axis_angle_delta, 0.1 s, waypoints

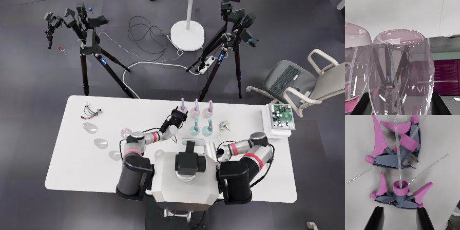R 93 -185 116, -13 -11 -99, -94 -30 16, 39. L 473 3 112, 84 -35 -41, 39 92 1, 70. Camera -6 52 1386, 32 2 -95, 5 -100 0

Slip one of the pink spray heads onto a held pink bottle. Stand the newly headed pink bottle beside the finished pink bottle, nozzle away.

right position: 0.0 0.0 0.0; rotation: 0.71 0.62 0.34 0.3; gripper: 3.8
left position: -0.3 -0.2 -0.3; rotation: -0.32 0.88 0.34 0.5; gripper: 2.9
